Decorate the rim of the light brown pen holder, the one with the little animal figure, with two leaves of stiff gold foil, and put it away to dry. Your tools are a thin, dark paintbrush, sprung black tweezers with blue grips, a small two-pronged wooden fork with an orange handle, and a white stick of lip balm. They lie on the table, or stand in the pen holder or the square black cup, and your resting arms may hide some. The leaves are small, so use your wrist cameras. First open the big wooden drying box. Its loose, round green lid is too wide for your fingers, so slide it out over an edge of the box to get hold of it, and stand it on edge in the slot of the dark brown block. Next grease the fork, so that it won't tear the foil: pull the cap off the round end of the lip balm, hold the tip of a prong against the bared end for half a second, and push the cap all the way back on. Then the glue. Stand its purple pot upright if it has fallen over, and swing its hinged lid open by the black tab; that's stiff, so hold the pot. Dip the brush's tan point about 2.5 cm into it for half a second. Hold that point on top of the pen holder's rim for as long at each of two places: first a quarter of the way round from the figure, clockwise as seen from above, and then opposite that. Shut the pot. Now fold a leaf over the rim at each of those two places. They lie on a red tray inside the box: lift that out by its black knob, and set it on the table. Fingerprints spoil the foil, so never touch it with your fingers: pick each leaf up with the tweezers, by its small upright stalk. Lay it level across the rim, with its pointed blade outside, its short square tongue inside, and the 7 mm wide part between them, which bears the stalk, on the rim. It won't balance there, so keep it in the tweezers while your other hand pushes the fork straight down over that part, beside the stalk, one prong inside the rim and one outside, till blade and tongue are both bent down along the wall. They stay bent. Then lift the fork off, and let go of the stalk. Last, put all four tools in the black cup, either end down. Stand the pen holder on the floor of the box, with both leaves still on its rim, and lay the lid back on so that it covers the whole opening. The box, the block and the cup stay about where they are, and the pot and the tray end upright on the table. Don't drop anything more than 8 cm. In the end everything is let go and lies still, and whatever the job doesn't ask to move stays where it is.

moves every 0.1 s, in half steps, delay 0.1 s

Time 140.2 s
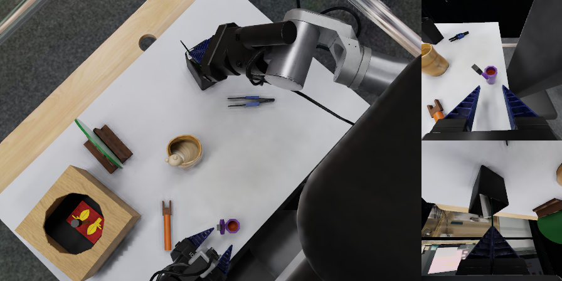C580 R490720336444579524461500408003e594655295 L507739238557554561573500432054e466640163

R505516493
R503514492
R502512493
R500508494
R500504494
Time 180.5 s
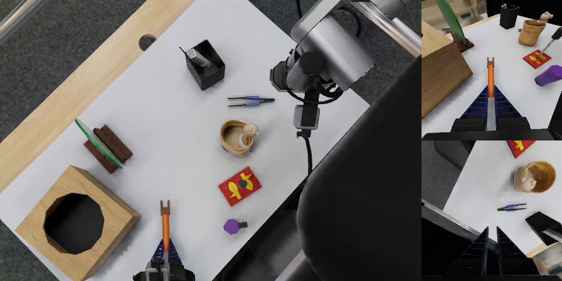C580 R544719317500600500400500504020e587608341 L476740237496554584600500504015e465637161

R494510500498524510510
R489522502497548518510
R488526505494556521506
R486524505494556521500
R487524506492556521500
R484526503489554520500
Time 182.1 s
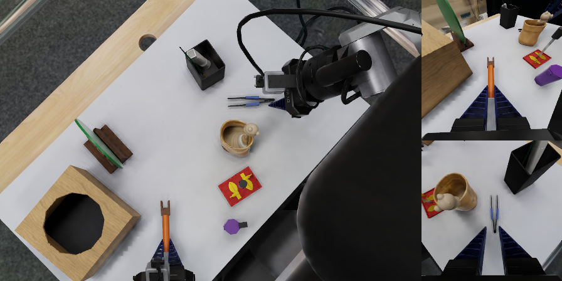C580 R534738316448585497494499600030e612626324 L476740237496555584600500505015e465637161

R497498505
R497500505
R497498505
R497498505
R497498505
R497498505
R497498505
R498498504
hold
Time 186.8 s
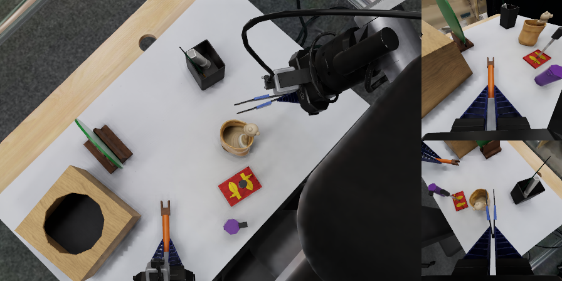C580 R535715310450586489476498597010e615607332 L476740237496555584600500505015e465637161

R527516376498476501500
R526562405496476498500
R518600442494476500500
R513624481498478501500e470572478
R509628495500478500500e456568483
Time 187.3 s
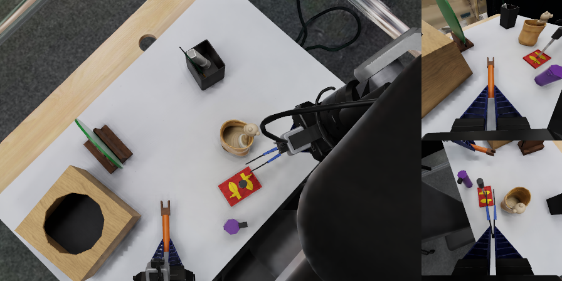C580 R540727284453585475453500588010e615621326 L476740237496555584600500505015e465637161

R507576505502488499500
R505524506
hold
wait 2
R502508499
R503516500
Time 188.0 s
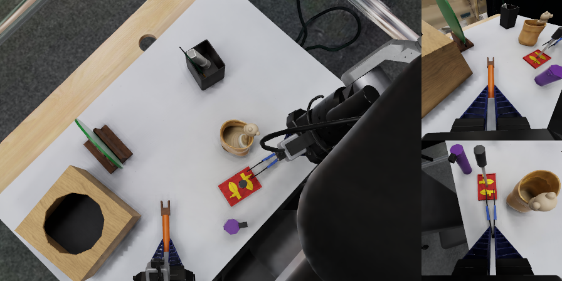C580 R541740285455585472447500585010e610629323 L476740237496555584600500505015e465637161

R503520500
R502520499
R502520499
R503520500
R503512500
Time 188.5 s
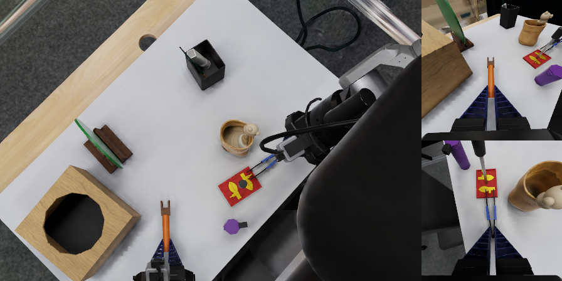C580 R541745285455585472447500585010e609631322 L476740237496555584600500505015e465637161

R500504500
R499500498500500500491
R500502500500500500491
R500502500500500500494
R502500499500500500495
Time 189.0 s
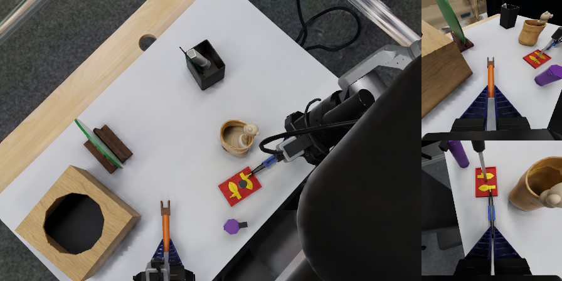C580 R541746285455585472447500584007e608632322 L476740237496555584600500505015e465637161

R502500499500500500495
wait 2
R501494502
R501488502
R514480509
R523476517
R528476520
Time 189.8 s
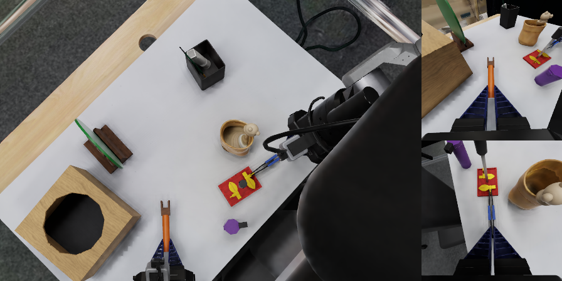C580 R544743286455585472446500584007e610630323 L476740237496555584600500505015e465637161

R527474519
R516484512
R504496502
hold
hold
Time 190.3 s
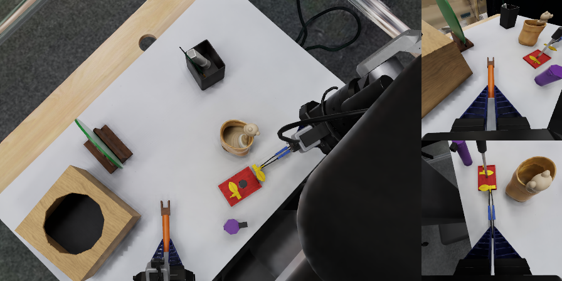C580 R548740289455585472446499584007e613624325 L476740237496555584600500505015e465637161

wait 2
R497460500 L511482519490492477490
R497422500 L526464539480484456490
R494424502500510500495 L530446559479482452490
R492440499499522498495 L528452553482482458490
R496468501500516500495 L521462540489488470490
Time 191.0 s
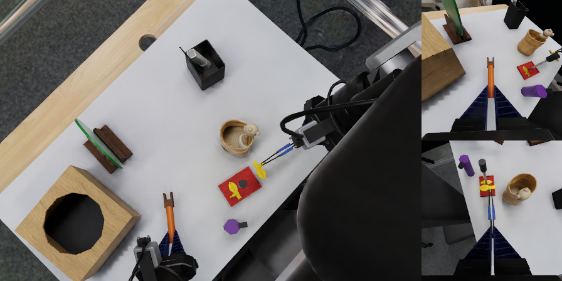C580 R548729289455585473449500586007e617617327 L479736241502566575596478516015e460631159

R491478502501522502495 L523466538488488471490
R495490507502520499495 L518478524489490478490
R490484501500526500495 L520466535485488473490
R481484509500538500495 L527462537474478461490
R474482504497544503495 L527448556473476460490
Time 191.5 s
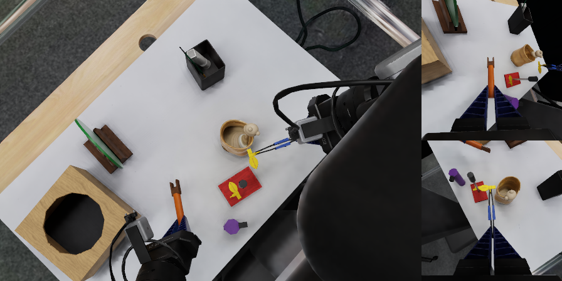C580 R545722290450585485472500596007e624618320 L485727250513575565580453538015e448623171

R484502506500524503495 L530452553471476461490
R498522501 L529452552470476463490
R504526505 L528452550468474464490e480448592
R503520500 L526452551468474467490e488446590
R502512499 L529452554465472466490
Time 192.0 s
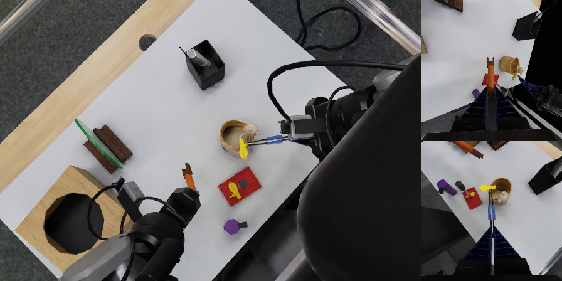C580 R543725291447584493486500599007e627623313 L493716262528584546546446571015e439609197

R502504499 L523452557465472469490
L518456551464472473490e520430602
L519456552458468473490
L530446562451462468490e515508535
L541434571444456464490
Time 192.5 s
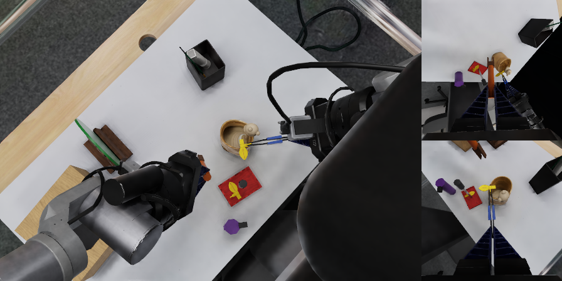C580 R543725291447585493486500599007e627623313 L499707272539588528516464592015e441597218

L552426574445456461490e523530544
L545432570450462467490e529526552
L517466541476482484490
L498494513496496498490
hold
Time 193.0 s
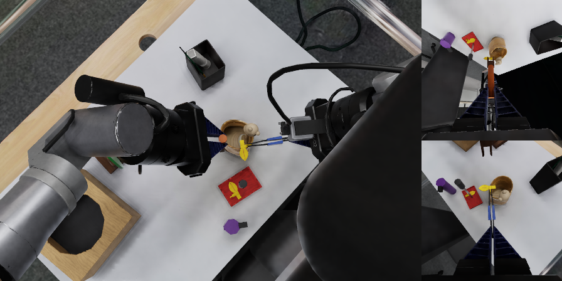C580 R543726290447585493486500599007e627624313 L507694284554584509485499599015e445602226

hold
hold
hold
R500504500 L520508504
R499506498 L541518507
R500504500 L534512502
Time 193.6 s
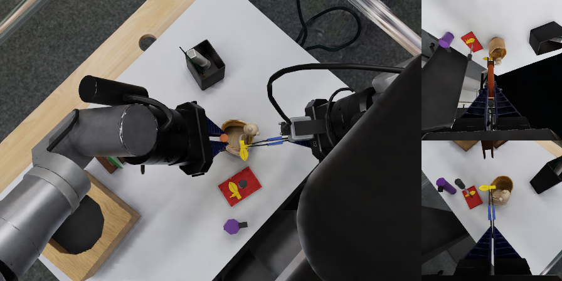C580 R543726290447585492486500599007e627624313 L508695285554584510484499599015e446602227

R498504501 L525510502
R498506501 L529512506
R498508501 L532512504
R498504501 L517508501e507516505
R498504501 L511510501e504522499
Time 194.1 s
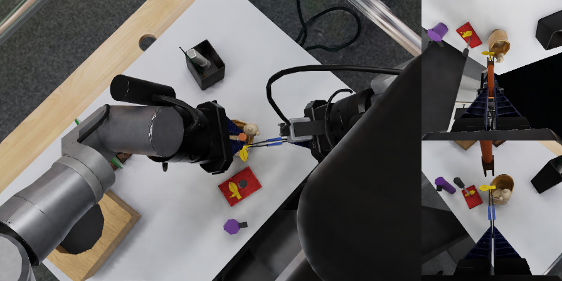C580 R543727290447585492486500599007e626625313 L516699286554584509484499599015e449604232

R500506500 L511514501
R500506500 L510514499
R500506500 L506512500
L503512500
L501512502
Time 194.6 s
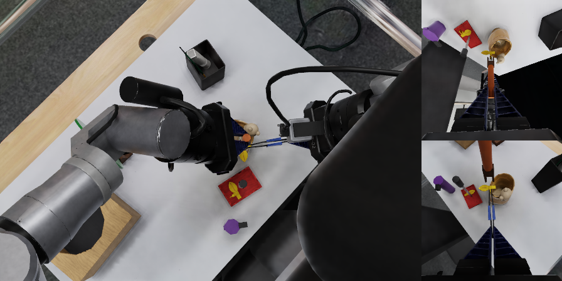C580 R543728290447585492486500599007e626625312 L518701286554584509484499599015e450608232

L500512500
L500512500
L500510500
L503506500
hold
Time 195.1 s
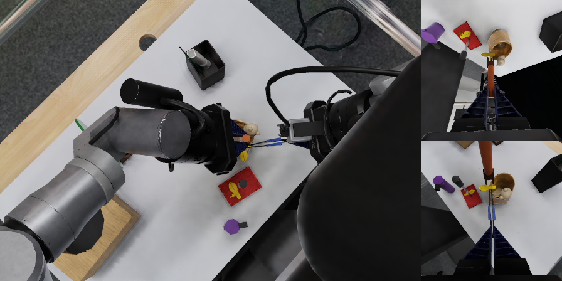C580 R543728290447585493486500599007e626625312 L518704286554584509484499599015e451610232

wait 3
L500506500
L501512502
L501516502
L500514500
L500514500
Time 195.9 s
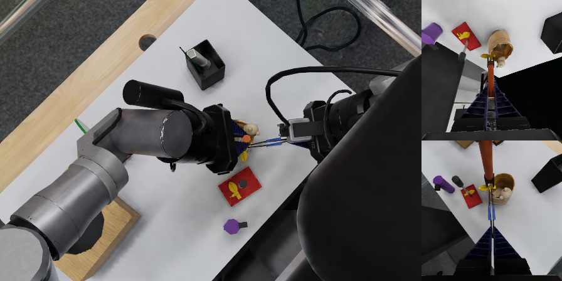C580 R543728290447585493486500599007e626625312 L519706286554584509484499599015e452611232

L500514500
L500512500
L500512500
L500508500
L500508500e503516495
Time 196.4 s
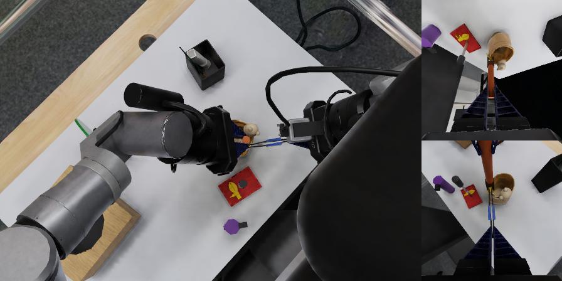C580 R543728290447585493486500599007e626625312 L519709286554584509484500599015e453614232

L500510500e503518495
L500506500
L500506500
L500508500
L500506500
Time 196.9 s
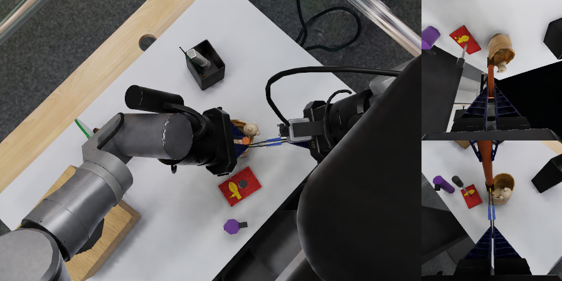C580 R543728290447585493486500599007e626625312 L519711286554584509484499599015e453616231

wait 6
L498494501
L498486501
L500476500
L500472500
L501462502
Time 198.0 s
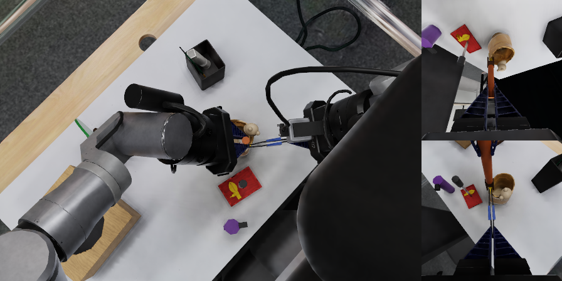C580 R543728290447585493486500599007e626625312 L519709286554584509484500599015e452615231

L500450500
L500466500
L500488500
hold
hold
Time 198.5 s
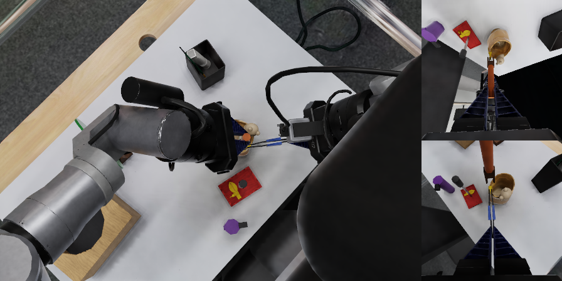C580 R543728290447585493486500599007e626625312 L518702286554584509484499599015e450610231

hold
hold
hold
R500500500500500500509
hold
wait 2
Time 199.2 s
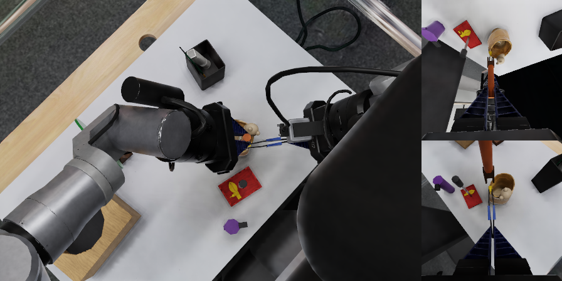C580 R543728290447585493486500599008e626625312 L519702286554584509484499599015e450610231

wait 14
R510498502
R520498504
R522498507
R518496508
R514496507
R507498505
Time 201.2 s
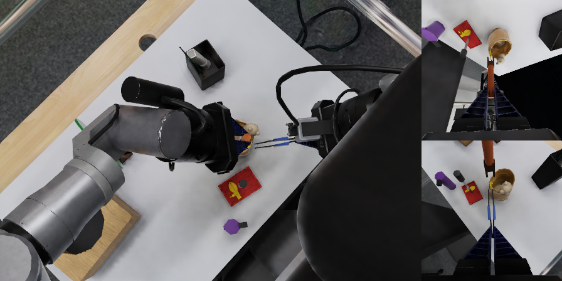C580 R547728290447585492486500599008e628622312 L519702286554584509484499599015e450610231

R507498505
R508496506
R511496506502500499509
R511496506
R508498506
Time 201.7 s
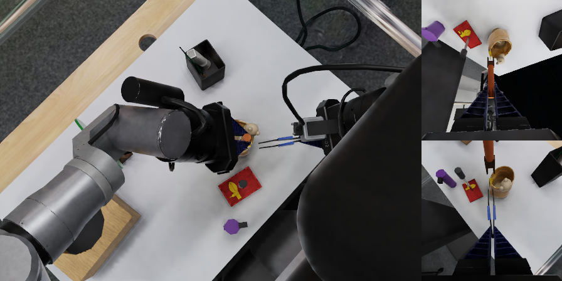C580 R549727291448585492486500599008e630621312 L519702286554584509484499599015e450610231

R502500506
R500500506
R500500506
R500498506
R500498506
R500500506
R498500504
R498500504
R498500504
R500500506
R500500506
R500500506
R500500506
R500500506
R500500503
hold
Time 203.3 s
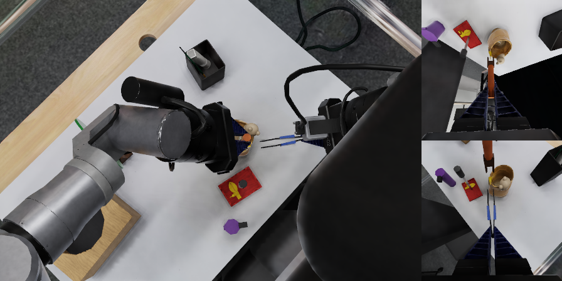C580 R550727291448585492486500599009e630620312 L519702286554584509484499599015e450610231

hold
R491452514499518498490
R481404527499536496492
R451430556500540500495
R429480583500540500495
R441548575503542500495
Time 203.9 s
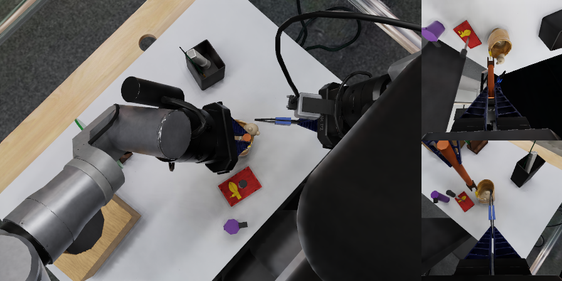C580 R544716300450586505511501599006e631619310 L519702286554584509484499599015e450610231

R461596550503542503495
R493626519500542500495
R501630507501542502495e471592382
R510596496498524501495e479558415
R513560497499508498495
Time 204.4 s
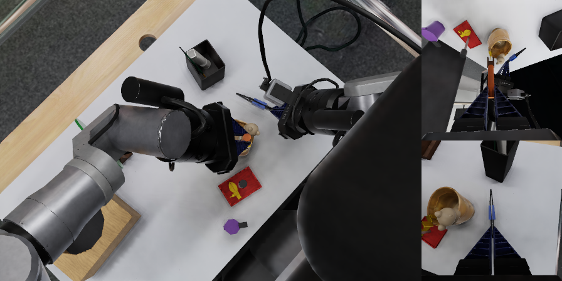C580 R536741309452585524545500589006e622641295 L519702286554584509484499599015e450610231

R505530503
R499518498
R497508500
R497502497
R497500497
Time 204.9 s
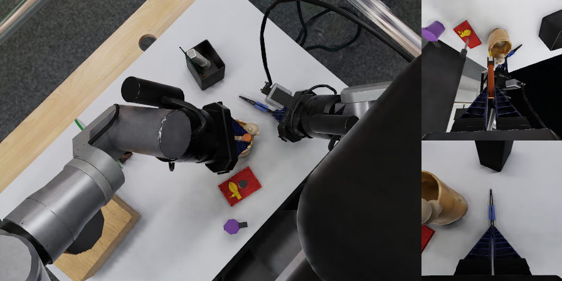C580 R538747310454585525547499588006e620644290 L519702286554584509484499599015e450609230

R497500497
R497500497
R497500497
R497500497
R499500496
R499500496
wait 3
R500500497500498500535 L464506462
R500500497500498500535 L429512424
R500500500500500500525 L413518406
R500500500500500500506 L418516407
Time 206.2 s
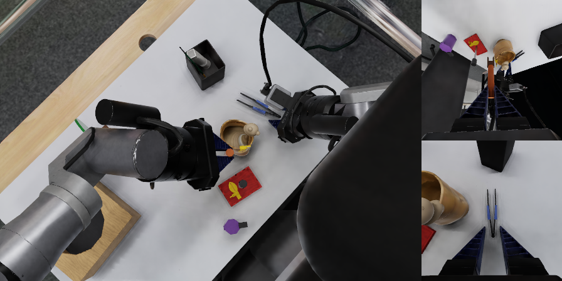C580 R537747309453585525546500589037e620644291 L508703277553584510485499599015e445609221

R501470502 L418516407
R501440502 L418514407e480506401
R500412500489510491484 L454508447e493510440
R500392503480518483484 L490504485
R466388495480520483491 L503500503
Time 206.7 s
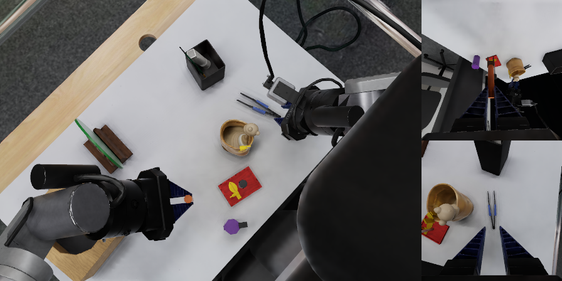C580 R539735308460589521551503586030e621642295 L491706258554584509484500599015e439608201

R449400484481520482500
R420436463481522482500
R402470455483522480500e349576486
R399492442482522479500e334560477
R403500444483524478500
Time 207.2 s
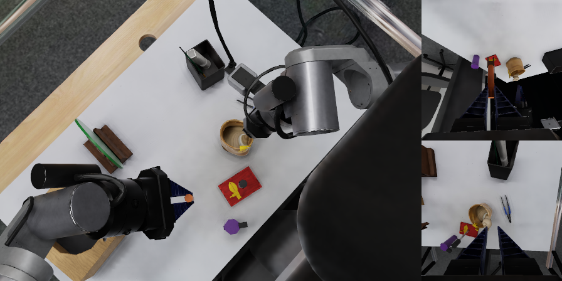C580 R523718299481598510569506572025e597652299 L491706258554584509484499599015e439608201

R424532455485522473500
R443558465485522473500
R475540487493514482500e437490507
R493512501498504494500e480490520
R502502506
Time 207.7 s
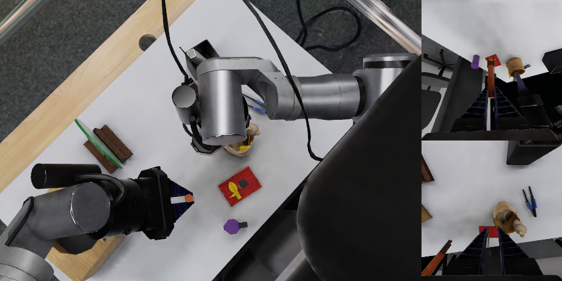C580 R507725289499600500581501559025e568655295 L491706258554584509484499599015e439609201

hold
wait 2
R504516502
R504530502
R506538500
R506536500e500492524
